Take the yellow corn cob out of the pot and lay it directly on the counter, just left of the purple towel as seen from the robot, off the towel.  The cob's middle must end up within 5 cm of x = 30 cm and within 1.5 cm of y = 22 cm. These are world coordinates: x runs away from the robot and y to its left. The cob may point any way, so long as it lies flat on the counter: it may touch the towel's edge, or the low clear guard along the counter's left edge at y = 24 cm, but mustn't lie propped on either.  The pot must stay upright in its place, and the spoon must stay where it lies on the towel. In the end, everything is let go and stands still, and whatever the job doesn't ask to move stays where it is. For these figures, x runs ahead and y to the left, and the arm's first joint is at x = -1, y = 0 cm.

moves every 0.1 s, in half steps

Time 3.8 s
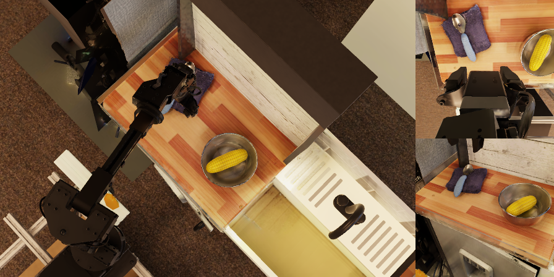C580 R482757309498600503433497574056

R510504489500502500492
R516504488502504500492
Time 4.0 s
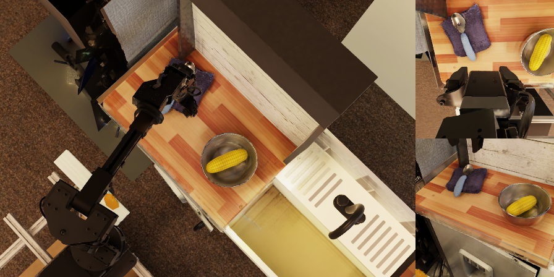C580 R483758308498600502433497575051

R539514462500512500495
R560518441500518498500
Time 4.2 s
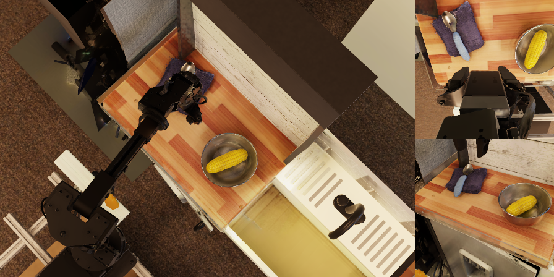C580 R486760303497600501437497577049

R578528424500530498500
R585532417499536496500
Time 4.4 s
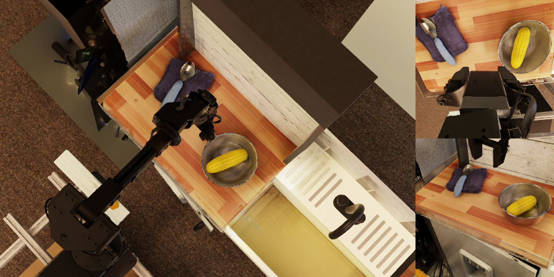C580 R493763295498600500445498584049

R580540420498532498500
R573546429498526498500
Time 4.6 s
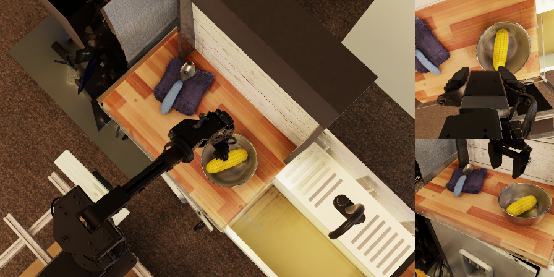C580 R501766288500600500454500589049

R548556455500518498500
R526562476500512500500
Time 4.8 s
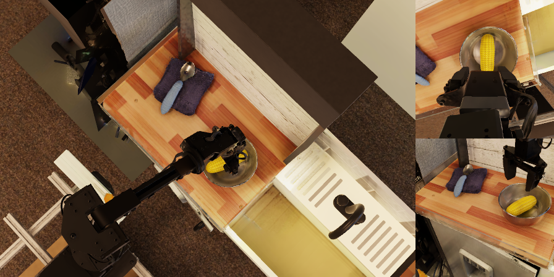C580 R505772283500600500460500592049

R509548493
R504534503
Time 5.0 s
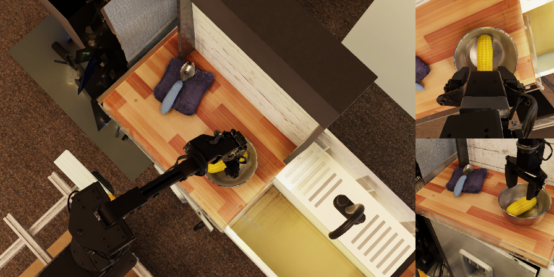C580 R505776283500600500461500592049

R503518505
R503506507
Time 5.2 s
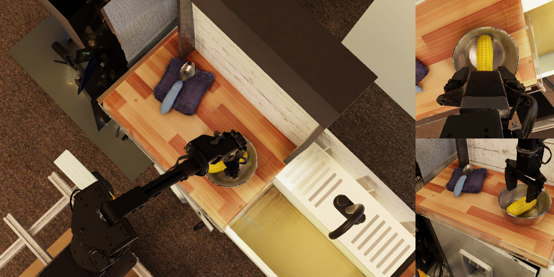C580 R505777283499600499461500592049

R505502507
R505502507
R505500507
R505500505
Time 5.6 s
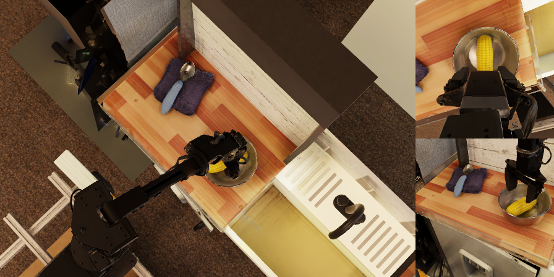C580 R505777283499600499461500592049

R503502505
R501500504
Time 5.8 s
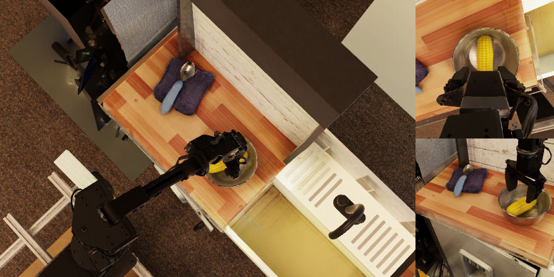C580 R505778283499600499461500592049

hold
hold
R504512501
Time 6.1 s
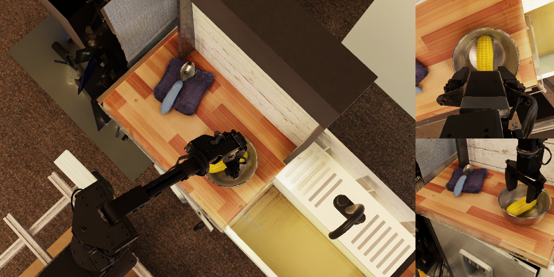C580 R505778283500600500461500592049

R508526499
R508540499
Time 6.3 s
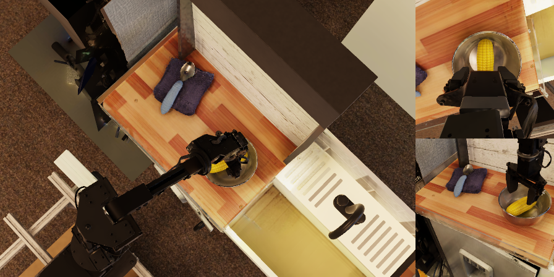C580 R507781283500600500460500592049

R505546497
R501538496
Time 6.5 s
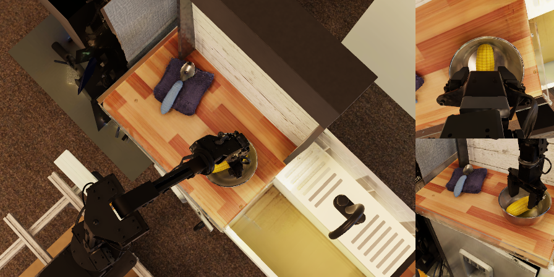C580 R507785284501600500460500592049

R497526495
R499512496500500502471
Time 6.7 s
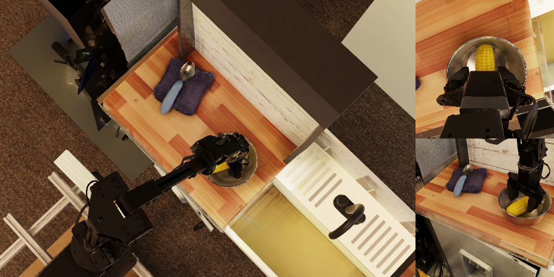C580 R507787283500600500460500592043

R499506496500500502471
R500502498500500500483
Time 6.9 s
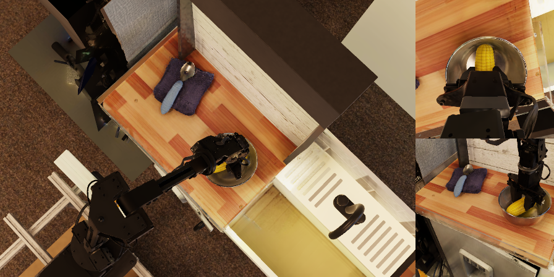C580 R507787283500600500460500592028

R500500498500500500492
R498502498500502500493
R498502498500502500493
hold
R506488501
R512472502
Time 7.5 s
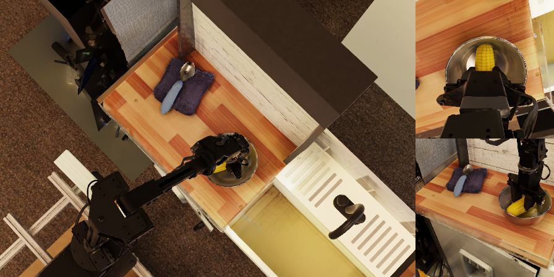C580 R507787283500600500460500592027

R514438502
R512408500
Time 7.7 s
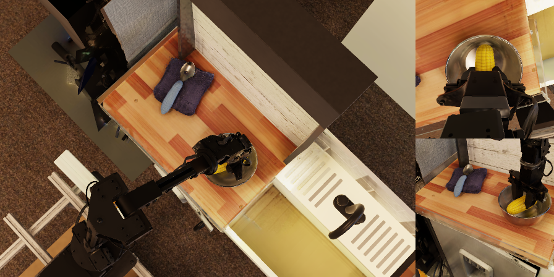C580 R507782283497600498460501592027

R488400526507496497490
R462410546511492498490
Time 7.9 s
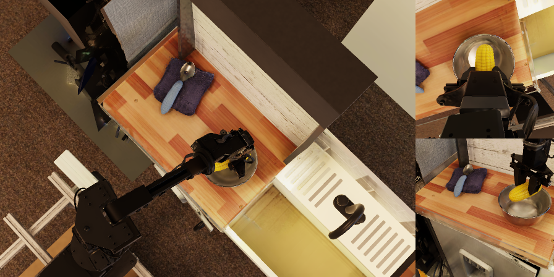C580 R507773283498600499460500592027

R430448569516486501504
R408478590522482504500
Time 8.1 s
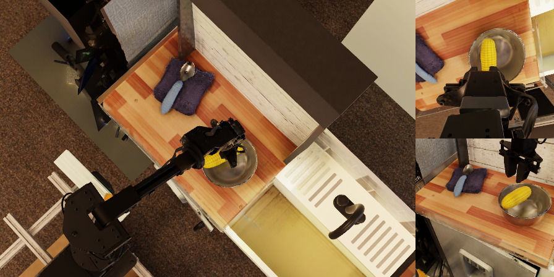C580 R501769290498600505456495590021

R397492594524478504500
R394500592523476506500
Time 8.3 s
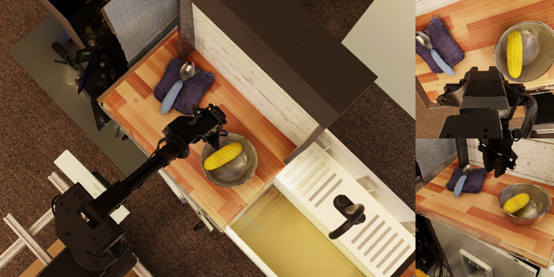C580 R492769298495599512450487586020

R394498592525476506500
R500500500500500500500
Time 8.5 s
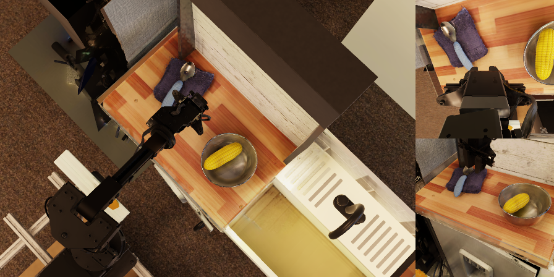C580 R485770305493598518445481582020

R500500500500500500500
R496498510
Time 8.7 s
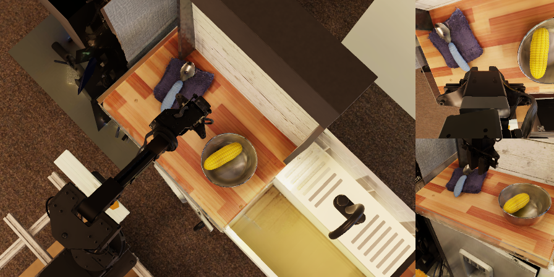C580 R487770303493598518447482583020

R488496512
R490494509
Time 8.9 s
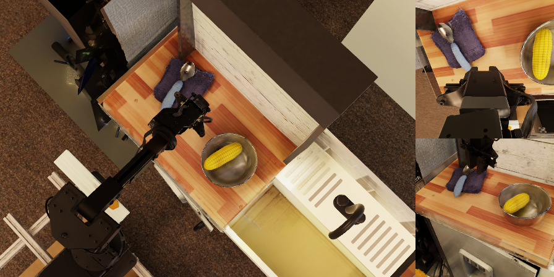C580 R487770304493598518447481583020

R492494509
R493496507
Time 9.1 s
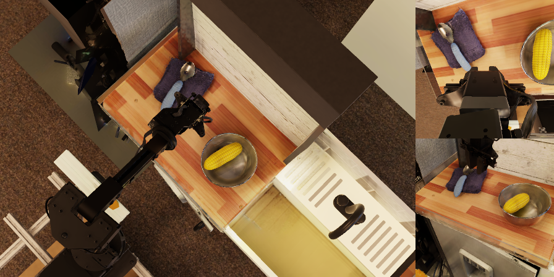C580 R486770304493598518447481583020

R503496496502498502524
R514496486500498502524
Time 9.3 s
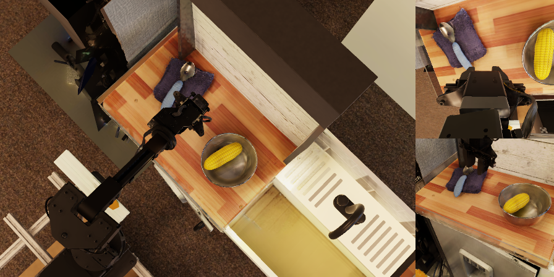C580 R486770304493598519446480582036

R541502460493498507514
R561506439490498513500
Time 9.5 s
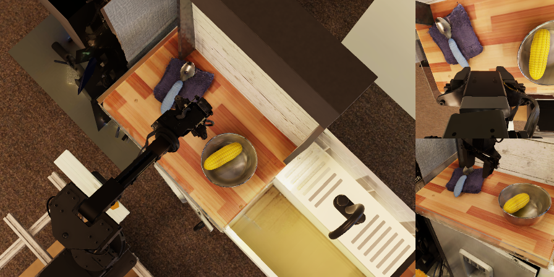C580 R488770301490598516443481580044

R579512424488504514500
R582516420486504514500
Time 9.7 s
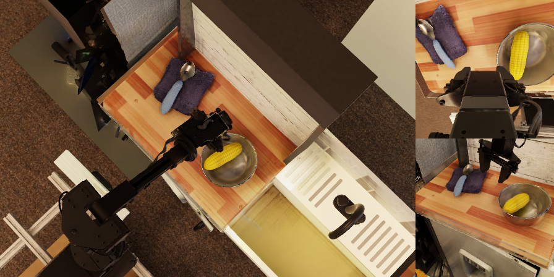C580 R496771294484598512444481581044

R567524436488504510500
R551532452493504507500
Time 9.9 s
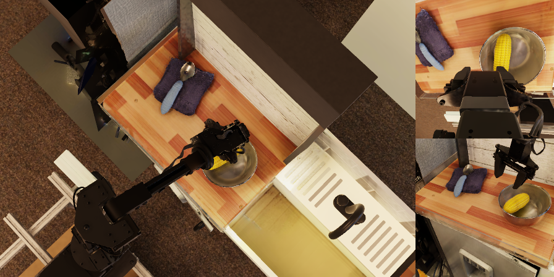C580 R501773289481598510446481582044

R525532470495502505500
R511528484
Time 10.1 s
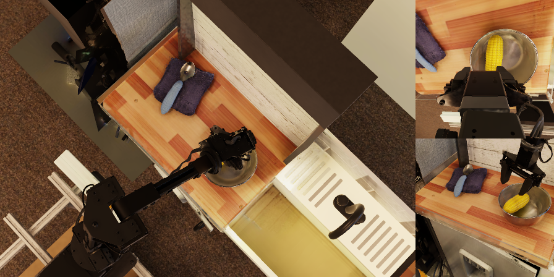C580 R503776287479597509447481582044

R506516491
R505508495
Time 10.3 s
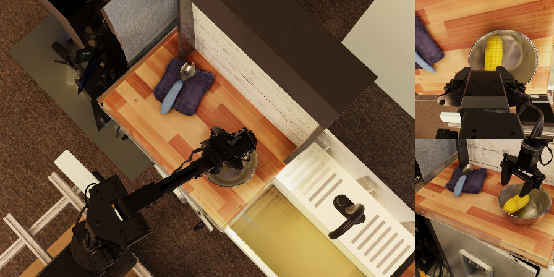C580 R503777287479597509447481582044

R505502495
R505502495
R505502495
R503502494
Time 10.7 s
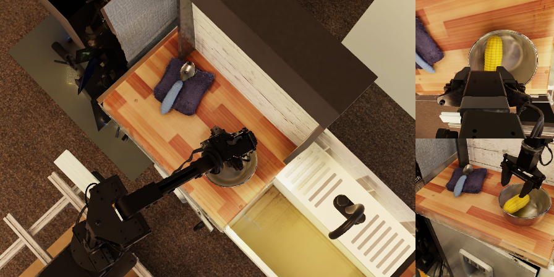C580 R503777287479597509447481583044

R503502494
R503500496
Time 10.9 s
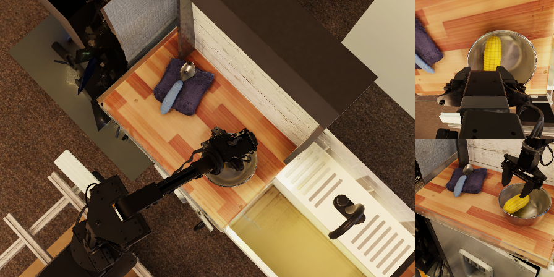C580 R503777287479597509447481583044

hold
hold
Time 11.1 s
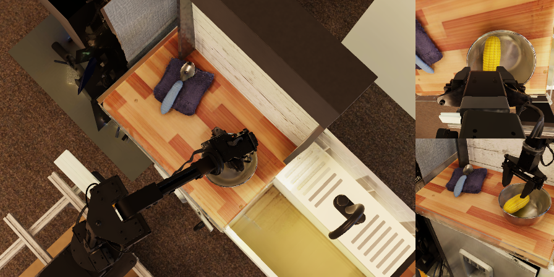C580 R503777287479597509447481583044

hold
R503510492498500500500
R507518485496502499500
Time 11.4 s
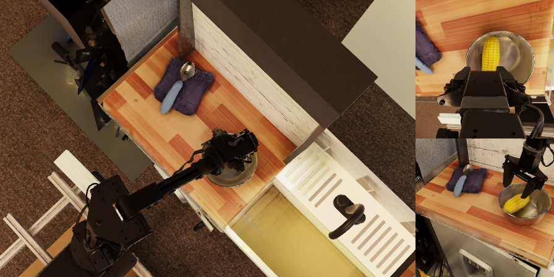C580 R504778286480598508447482583044

R506532489
R501542496
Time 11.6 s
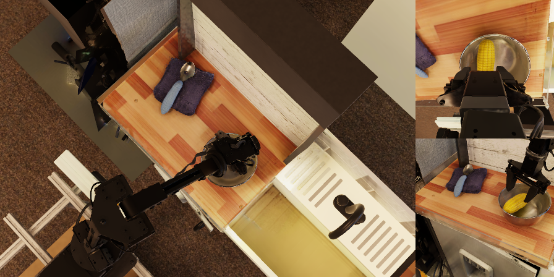C580 R505781285481598508447483583044

R496542499
R494536499
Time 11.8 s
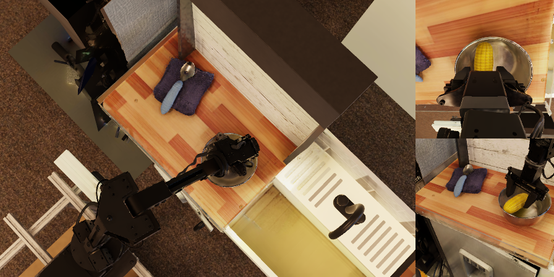C580 R505785285481598507447484583044

R496524499
R498516500
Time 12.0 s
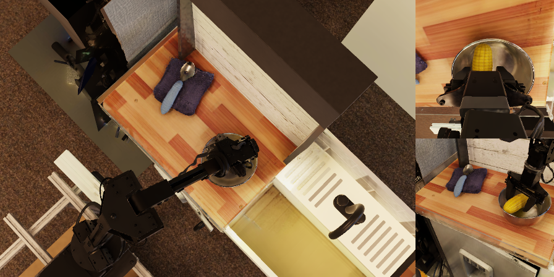C580 R505787285481598507447484583044

R498510500500500502474
R498504502502500502474
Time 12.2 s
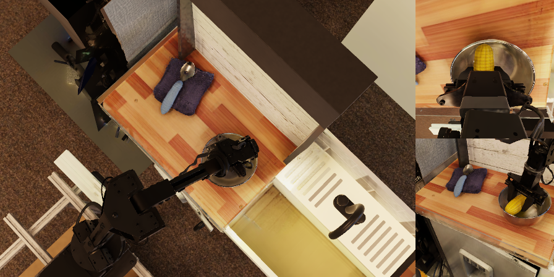C580 R505788285481598507447484583031

R496502501502500500484
R498502500500502500490
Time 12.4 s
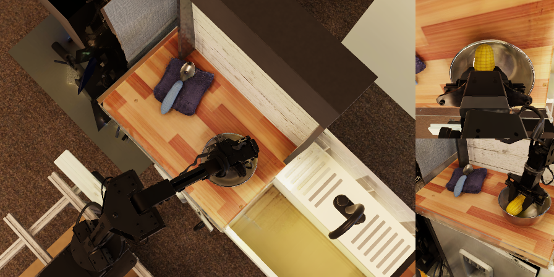C580 R505788285481598507446484583028

R498500500500502500490
R498500502500502500491
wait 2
R504488501
R512474500
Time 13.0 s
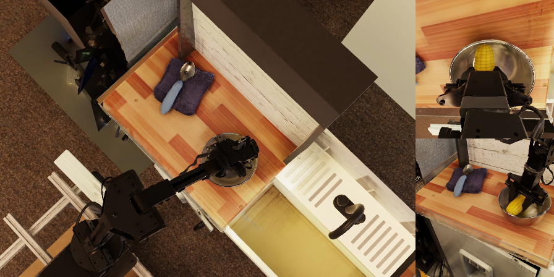C580 R505788285480598506446484583028

R514438500
R510410500
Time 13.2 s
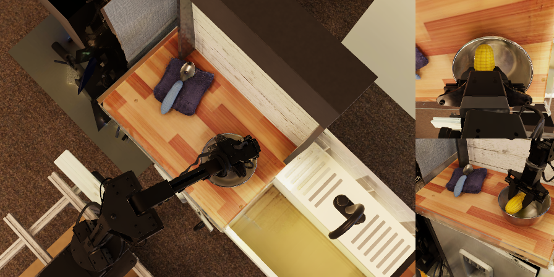C580 R505783284477597506446483583028

R492400521505498497490
R467410539507496497490
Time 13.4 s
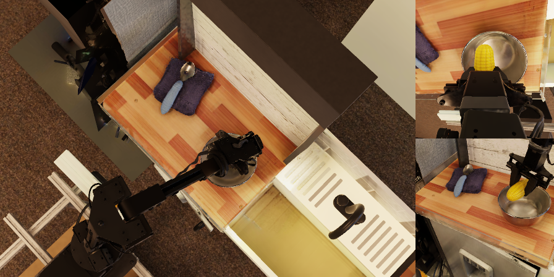C580 R505774285478597507447483583028

R435446564511494498490
R413476583512488498490
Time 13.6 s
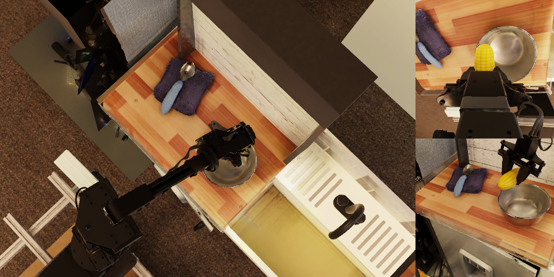C580 R500770290479597509447481582028

R399492595516484501490
R396498592516484501490
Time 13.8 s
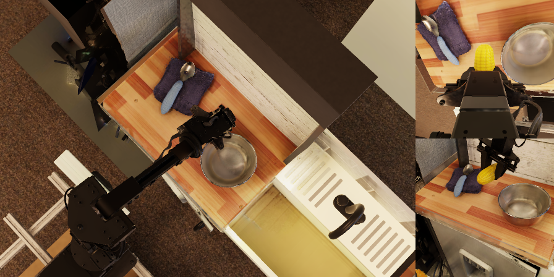C580 R491770299478597513444476579028

R398496589516484501490
R396498588516484503490
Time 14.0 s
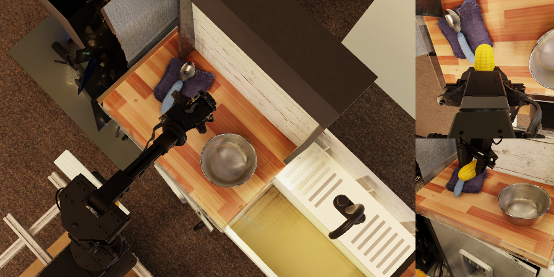C580 R482771307478596518441472576028

R394500588514484502490
R392502588512484502490
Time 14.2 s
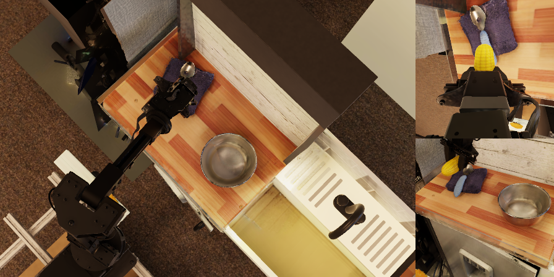C580 R473771315477595522438468572028

R397516584510486502490
R402530577508488501490
